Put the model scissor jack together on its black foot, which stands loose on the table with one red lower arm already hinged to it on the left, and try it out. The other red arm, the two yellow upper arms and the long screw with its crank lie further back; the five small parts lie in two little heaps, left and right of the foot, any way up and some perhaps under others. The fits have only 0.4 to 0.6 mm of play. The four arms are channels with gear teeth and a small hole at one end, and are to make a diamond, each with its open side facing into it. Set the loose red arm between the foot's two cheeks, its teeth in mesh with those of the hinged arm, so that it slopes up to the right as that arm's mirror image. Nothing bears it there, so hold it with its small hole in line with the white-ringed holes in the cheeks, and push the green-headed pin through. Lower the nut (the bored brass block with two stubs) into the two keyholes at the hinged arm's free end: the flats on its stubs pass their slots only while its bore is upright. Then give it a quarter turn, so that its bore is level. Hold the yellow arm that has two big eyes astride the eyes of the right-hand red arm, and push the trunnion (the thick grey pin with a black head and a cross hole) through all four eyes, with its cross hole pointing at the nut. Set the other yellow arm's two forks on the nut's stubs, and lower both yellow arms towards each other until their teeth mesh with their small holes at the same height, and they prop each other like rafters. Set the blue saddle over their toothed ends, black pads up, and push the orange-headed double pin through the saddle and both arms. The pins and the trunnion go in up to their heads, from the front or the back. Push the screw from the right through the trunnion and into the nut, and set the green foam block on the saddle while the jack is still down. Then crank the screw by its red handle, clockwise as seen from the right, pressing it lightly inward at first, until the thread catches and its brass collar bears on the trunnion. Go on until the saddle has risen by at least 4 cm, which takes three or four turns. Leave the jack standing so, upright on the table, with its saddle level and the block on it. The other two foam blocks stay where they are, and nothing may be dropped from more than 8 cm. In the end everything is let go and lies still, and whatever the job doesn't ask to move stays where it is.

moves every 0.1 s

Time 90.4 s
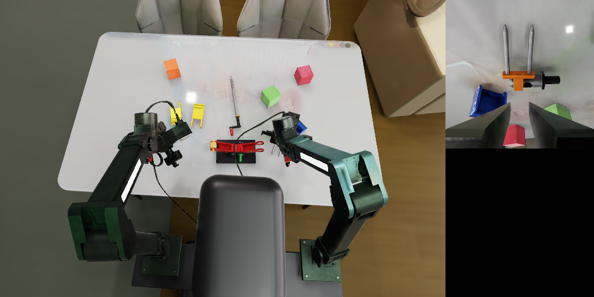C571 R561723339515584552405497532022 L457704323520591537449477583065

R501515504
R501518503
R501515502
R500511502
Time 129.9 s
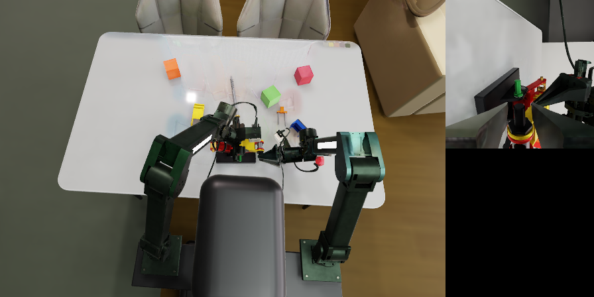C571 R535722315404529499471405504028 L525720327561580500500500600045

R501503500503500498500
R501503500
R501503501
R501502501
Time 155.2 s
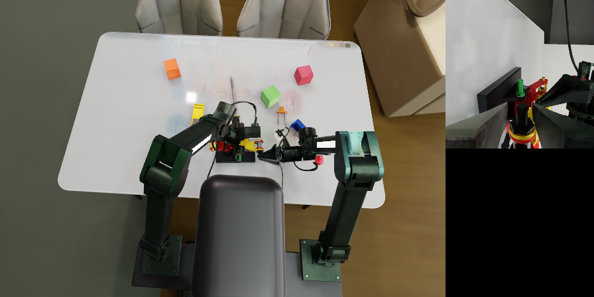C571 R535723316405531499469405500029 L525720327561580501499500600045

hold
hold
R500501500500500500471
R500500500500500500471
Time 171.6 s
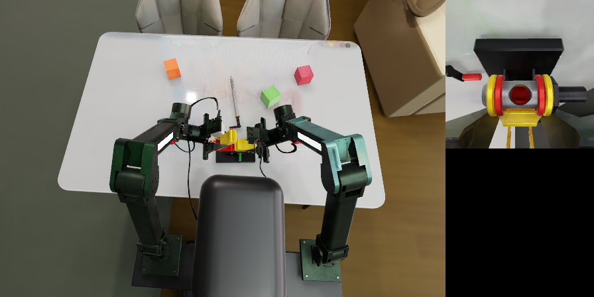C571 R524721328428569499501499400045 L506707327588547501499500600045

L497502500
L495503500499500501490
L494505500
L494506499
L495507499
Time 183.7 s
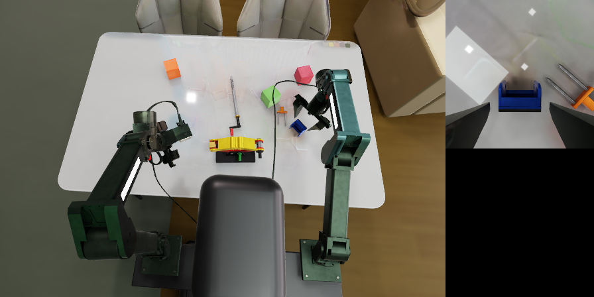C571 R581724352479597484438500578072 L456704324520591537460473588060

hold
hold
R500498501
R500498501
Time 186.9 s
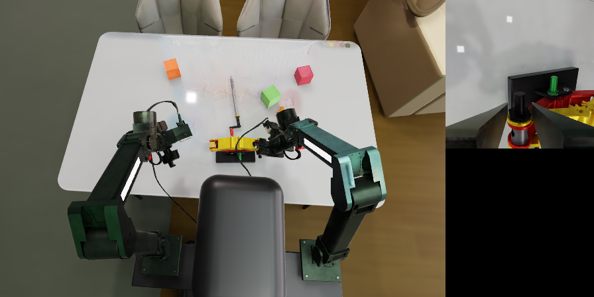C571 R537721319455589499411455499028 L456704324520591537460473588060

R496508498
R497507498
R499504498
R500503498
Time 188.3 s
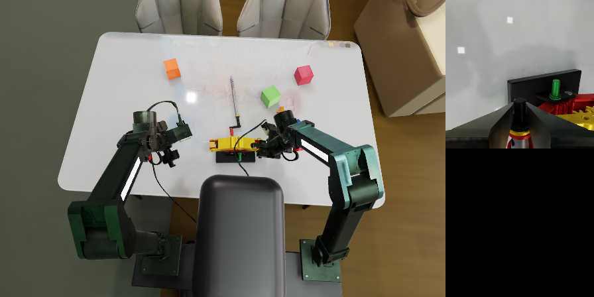C571 R536723318456590498410456499014 L456704324520591537460473588060

R500500500500500500485
R500500500500500500488
R500500500500500500488
R500500500500500500488
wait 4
R500500500500500507490
R499499500500500513490
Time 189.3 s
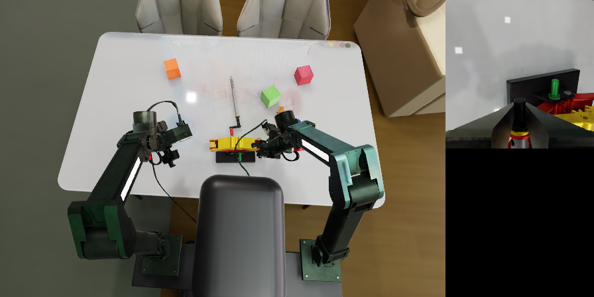C571 R536723318452588498412452500013 L456704324520591537460473588060

R499499500500500518490
R499499500500500519490
R499498499500500520490
R499498500500500519490
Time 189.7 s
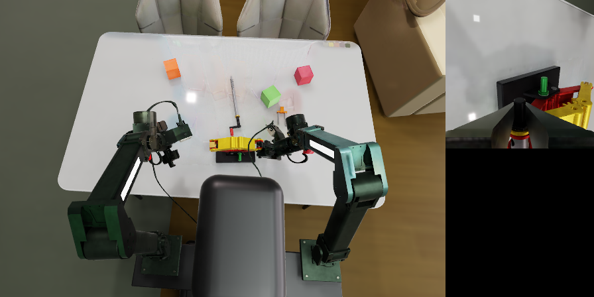C571 R535723318432574499426432500013 L456704324520591537460473588060

R499499499500500519490
R499498499500500519490
R499498499500499519490
R500498499500499519490
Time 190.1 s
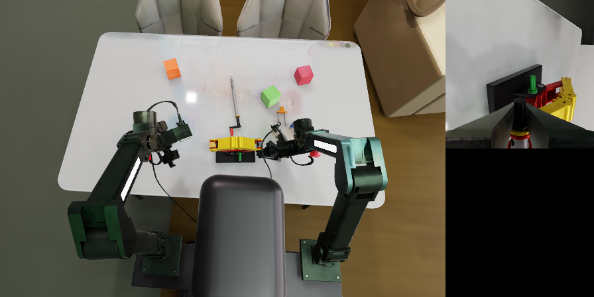C571 R535723318417555499445417500013 L456704324520591537460473588060

R500498499499500519490
R500498499499500518490
R500499500499500511490
R500499500500500505490
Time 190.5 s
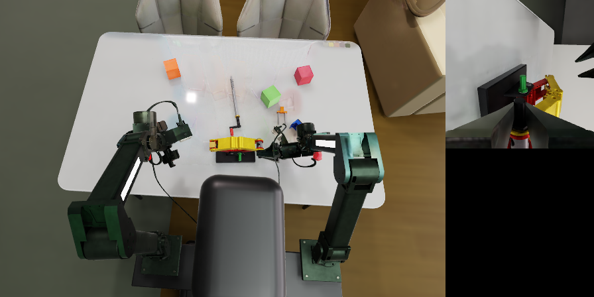C571 R535722318408539498461408500013 L456704324520591537460473588060

hold
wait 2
R500500500500500501515
R500500500499500501515
R500500500500500500512
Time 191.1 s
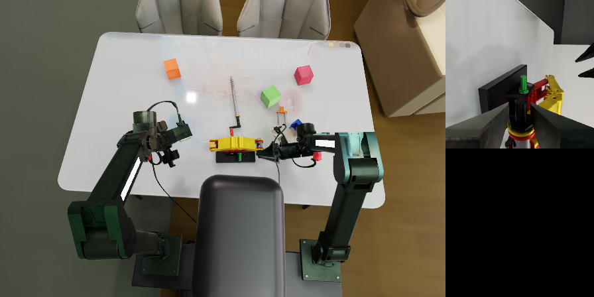C571 R535723318408538498462408501026 L456704324520591537460473588060

hold
hold
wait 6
R514494500
R528489501499501499500
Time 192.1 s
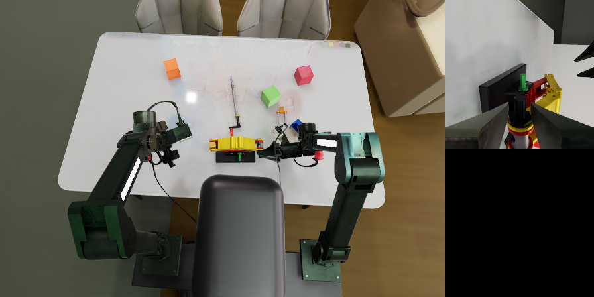C571 R537721319408539499461408501026 L456704324520591537460473588060

R539490510493506492517
R539496518488510484517
R536502525483513478516
R534506528480516475508
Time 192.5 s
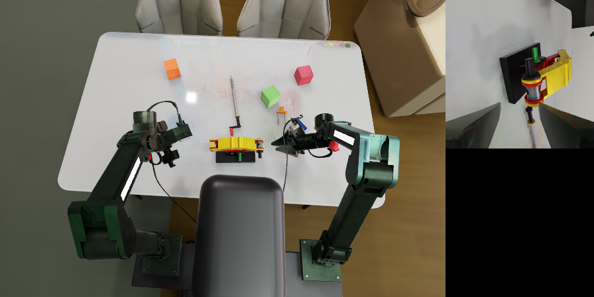C571 R552720327417556505446418518047 L456704324520591537460473588060

R534508528478518474500
R534508527478518473500
R535509527478519473523
R535511525477519473523
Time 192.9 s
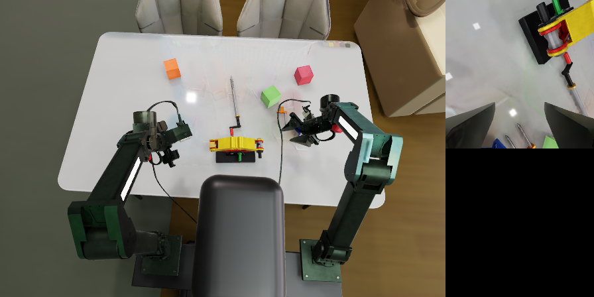C571 R564721339441581505430447548065 L456704324520591537460473588060

R535511524477519473513
R535510522477519473500
R535510520477519473500
R535509519476519473500
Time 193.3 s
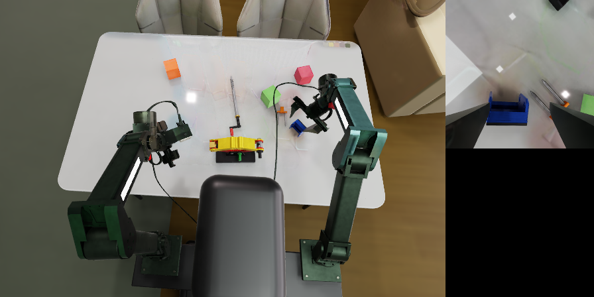C571 R577723353469595495433482572072 L456704324520591537460473588060

R523508505483513482500
R510506487488506491500
R503502491494502497500
R502502497498501498500
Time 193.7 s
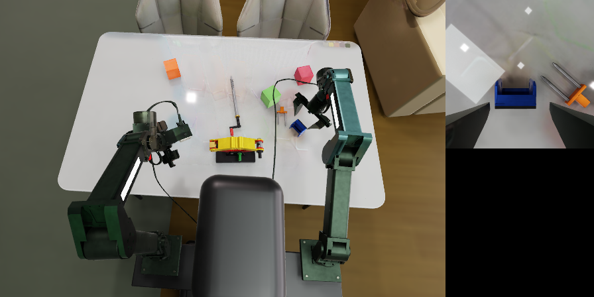C571 R580723353478597486438497578072 L456704324520591537460473588060

R501504495497500498500
R501503497
R501501499
R501503497
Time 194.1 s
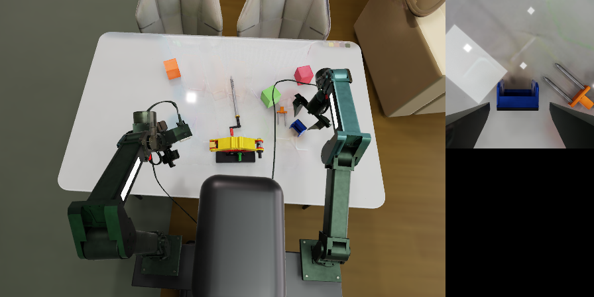C571 R580724352480597485438499578072 L456704324520591537460473588060

R501502498
hold
hold
hold
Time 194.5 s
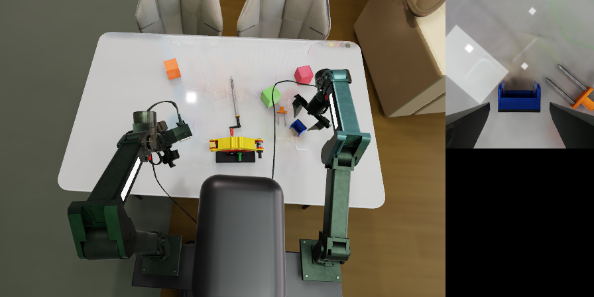C571 R580724352480597484438500578072 L456704324520591537460473588060

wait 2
R499509499
R499515499
R499517501
R499512503
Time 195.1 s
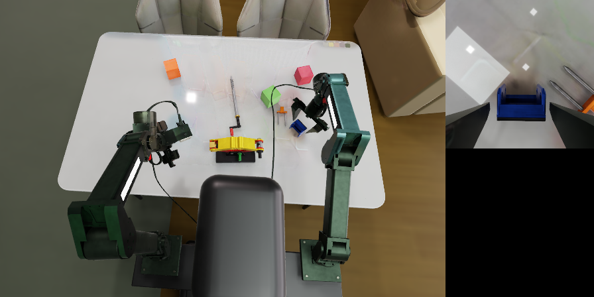C571 R580729351480596483438501578072 L456704324520591537460473588060

R499508502
R499506501
R499505501
R499505502
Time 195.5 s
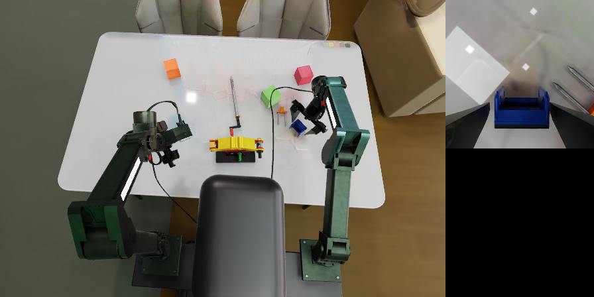C571 R580733351480597483438501578072 L456704324520591537460473588060

R499505502
R499506501
R499505500
R500502501
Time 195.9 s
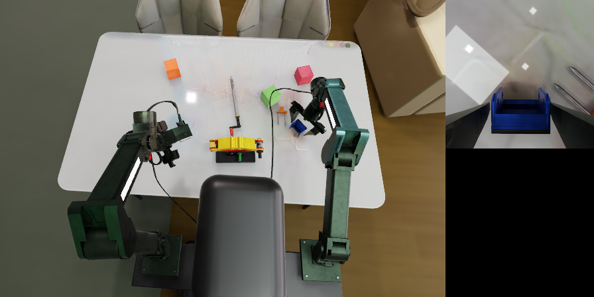C571 R580735351480597484438500578072 L456704324520591537460473588060

hold
hold
hold
R499500501501500500460
R499500500501500500460
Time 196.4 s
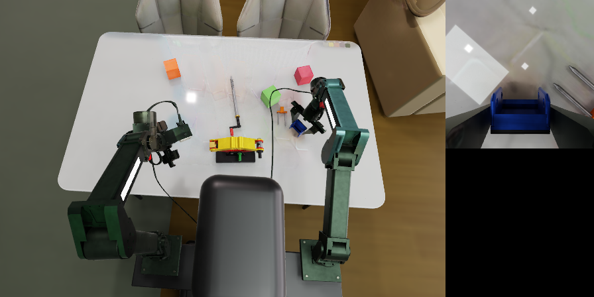C571 R580735351480597484438500578057 L456704324520591537460473588060

R500499500500500500460
R500499500500500500460
R500499500500500501460
R500500499499500501460
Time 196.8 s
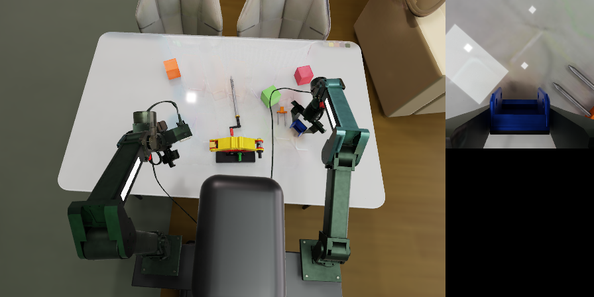C571 R580735352480597484438500578055 L456704324520591537460473588060

hold
hold
hold
hold
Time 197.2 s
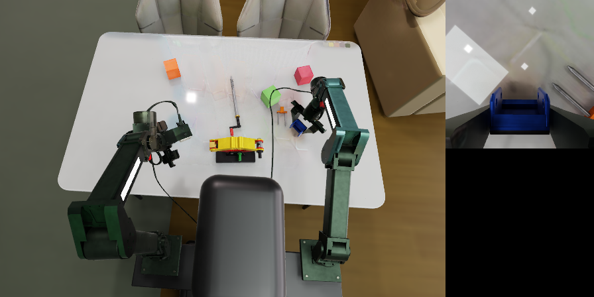C571 R580735352480597484438500579055 L456704324520591537460473588060

hold
hold
hold
hold
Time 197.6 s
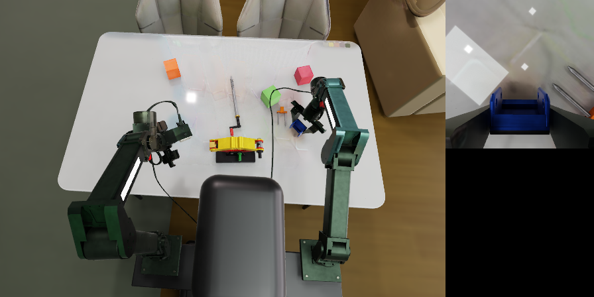C571 R580735352480597484438500579055 L456704324520591537460473588060

R499485500501499500490
R498469499502498500490
R490458498512489504490
R483455497521481507490
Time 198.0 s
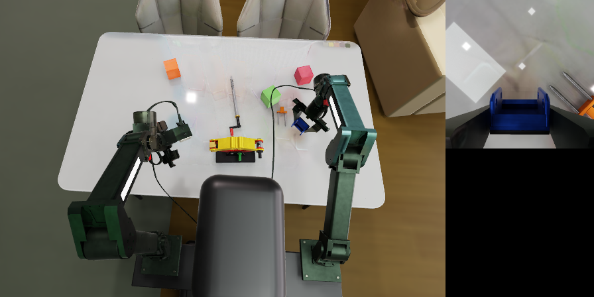C571 R579727350479597486435497576055 L456704324520591537460473588060

R475463500527475509490
R473469502529473509490
R470474500529473509490
R467474498530473509490
